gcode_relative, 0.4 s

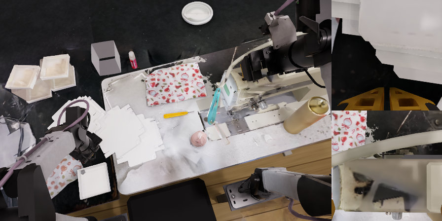R 278 -315 301, 47 0 -88, 1 -100 0, 94. L 281 258 -6, 11 12 -99, 65 -76 -2, 4. Camera 5 -2 780, 41 -5 -91, -25 -97 -5

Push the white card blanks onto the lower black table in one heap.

T2 G91 G1 X13.4 Y-6.5 Z-2.7 A0.1 B0.1 C0.0 S3.4
